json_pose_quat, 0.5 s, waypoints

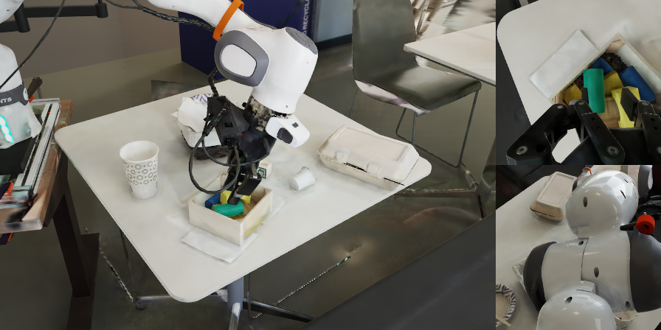R 531 -418 88, -37 -2 -93, -6 100 1, 44. Camera 428 -1177 684, 15 81 -57, 99 -17 1
{"arm": {"position": [0.531, -0.418, 0.088], "rotation": [0.191, 0.032, -0.981, 0.002], "gripper": 0.044}}

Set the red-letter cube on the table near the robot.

{"arm": {"position": [0.538, -0.418, 0.082], "rotation": [0.178, 0.032, -0.983, 0.004]}}
